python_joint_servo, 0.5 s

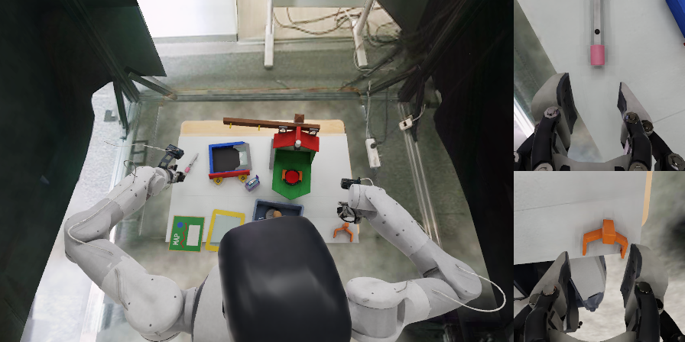R joints -65 -19 48 -117 -24 48 87, 316 -324 105, 3 -3 -100, -14 -99 3, 51. L joints 19 -36 23 -72 2 -7 -18, 523 358 54, 48 -23 -84, -44 -90 0, 43. Camera 29 17 1239, 39 1 -92, 0 -100 -1
right.servo_j([-1.130, -0.329, 0.846, -2.046, -0.413, 0.845, 1.527])
right.gripper.move(0.051)
left.servo_j([0.331, -0.633, 0.406, -1.256, 0.042, -0.128, -0.306])
left.gripper.move(0.043)

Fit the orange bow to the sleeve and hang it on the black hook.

right.servo_j([-1.004, -0.295, 0.714, -1.962, -0.274, 0.854, 1.521])
right.gripper.move(0.052)
left.gripper.move(0.044)
